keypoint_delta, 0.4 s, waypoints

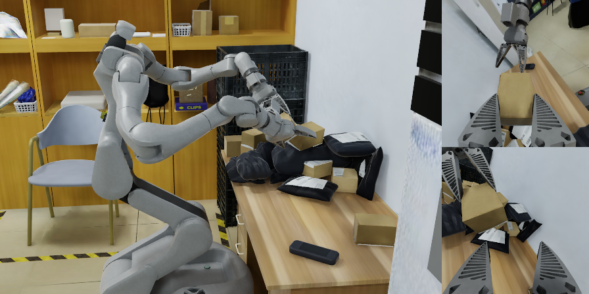R 287 580 1663, 62 50 60, 78 -45 -43, 119. L 229 550 1828, 38 55 -75, -82 57 0, 84. Base. Camera 883, 0 34 94, 100 0 0

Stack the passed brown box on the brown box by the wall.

R448436556436529475452490592 L500500500533477500468523501 B500500500
